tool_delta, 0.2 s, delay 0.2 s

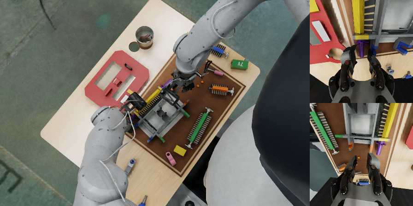R 101 1016 239, -5 96 -27, -75 14 65, 29. L -108 1074 108, 16 98 12, 72 -3 -70, 30. Camera 1109, 0 98 17, 100 0 0

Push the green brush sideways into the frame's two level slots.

R521449515513499494501 L498501482500500500499
